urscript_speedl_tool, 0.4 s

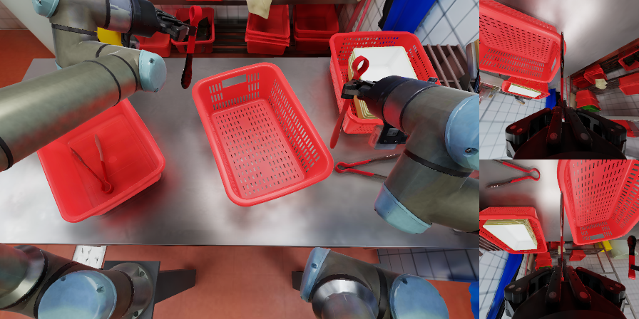R 257 403 372, -5 60 80, -100 -5 -2, 4. L -139 413 578, 67 57 47, -61 6 79, 3. Camera 749, -1 91 42, 100 1 0

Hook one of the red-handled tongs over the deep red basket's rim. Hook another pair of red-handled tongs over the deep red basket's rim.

speedl(in_tool([-0.096, 0.067, 0.052, -0.57, -0.53, -0.25]), a=5) # right
rq_move(195) # right
speedl(in_tool([-0.153, -0.018, 0.109, 0.54, -0.46, 0.24]), a=5) # left
rq_move(198) # left
